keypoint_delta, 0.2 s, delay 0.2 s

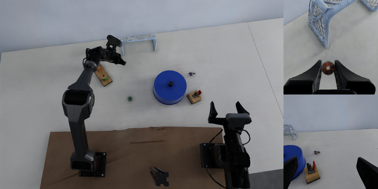R 341 779 221, 1 27 96, 100 1 -1, 100. L -143 929 541, 28 85 44, 84 0 -54, 22. Camera 991, -1 95 33, 100 1 0

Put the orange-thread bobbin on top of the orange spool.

R500500500 L423450479505500488529500485
